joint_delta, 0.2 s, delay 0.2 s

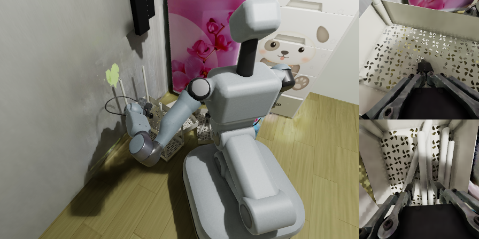R joints -36 69 -37 79 110 -20 68, 375 -58 42, 10 -2 -99, -22 -98 0, 42. L joints 117 -40 -68 -109 -26 24 45, 316 415 290, 53 -35 -77, -57 -82 -1, 0. Camera -652 442 1299, 66 -15 -74, -23 -97 0

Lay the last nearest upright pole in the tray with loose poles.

R509468522604544499582501 L504500506503504505497500
